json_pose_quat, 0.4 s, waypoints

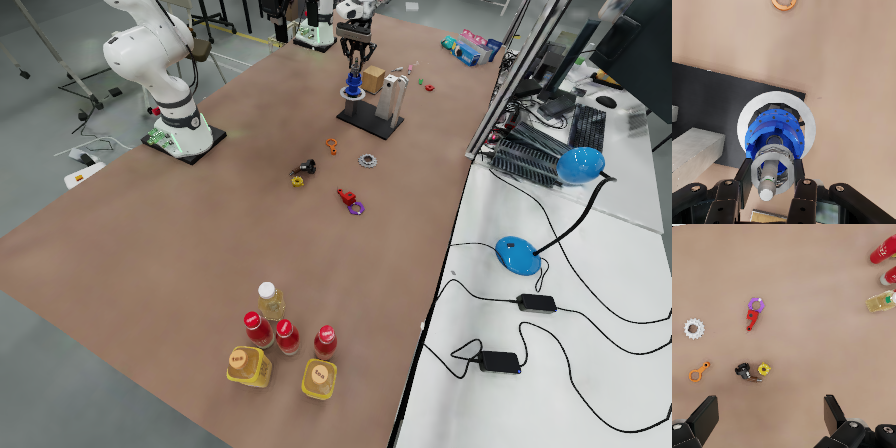R 517 -570 532, 7 -2 -100, -11 -99 1, 90. L 432 -14 218, -1 2 -100, -99 -11 1, 38. Camera 834 -1081 767, -20 53 -83, 89 44 6
{"right": {"position": [0.517, -0.570, 0.532], "rotation": [0.009, 0.998, -0.055, 0.034], "gripper": 0.090}, "left": {"position": [0.432, -0.014, 0.218], "rotation": [0.004, -0.746, 0.665, 0.012], "gripper": 0.038}}

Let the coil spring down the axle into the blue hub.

{"left": {"position": [0.434, -0.020, 0.209], "rotation": [0.004, -0.750, 0.661, -0.002], "gripper": 0.000}}
